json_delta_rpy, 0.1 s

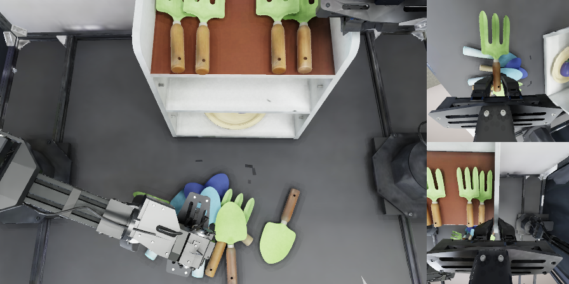R 141 -192 396, 34 -1 -94, -4 -100 0, 11. L -117 72 86, 22 14 -97, 94 -29 17, 20. Camera -160 3 791, 31 2 -95, -1 -100 -2

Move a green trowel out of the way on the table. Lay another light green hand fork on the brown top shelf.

{"right": {"grip": 0.00}, "left": {"position": {"x": -0.6, "y": 0.0, "z": 2.9}, "grip": 0.00}}
